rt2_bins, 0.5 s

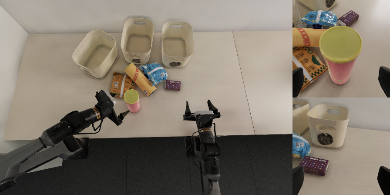R 181 -292 177, 96 1 -29, 3 -100 7, 95. L 173 72 221, 47 -58 -66, -78 -62 -1, 95. Camera -20 -35 919, 30 -1 -95, -2 -100 1

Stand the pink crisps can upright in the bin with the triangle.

0 128 128 128 128 128 128 0 146 106 102 128 128 128 0
